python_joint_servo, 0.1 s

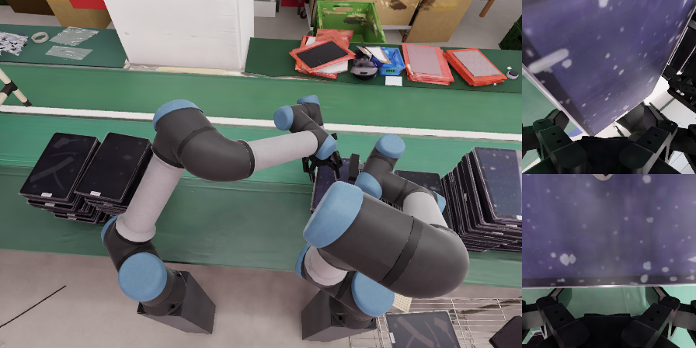R joints -209 -98 138 -133 -89 -109, 375 -360 93, 6 -1 -100, 98 -17 6, 85. L joints -229 -49 75 -94 -138 -11, 394 -224 124, -73 -29 -62, -21 -77 60, 85. Camera -173 -18 1025, 54 3 -84, 6 -100 1
right.servo_j([-3.652, -1.712, 2.415, -2.327, -1.548, -1.906])
right.gripper.move(0.085)
left.servo_j([-4.005, -0.852, 1.305, -1.633, -2.404, -0.188])
left.gripper.move(0.085)

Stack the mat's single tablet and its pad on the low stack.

right.servo_j([-3.687, -1.766, 2.384, -2.238, -1.537, -1.948])
left.servo_j([-4.025, -0.874, 1.273, -1.612, -2.421, -0.211])
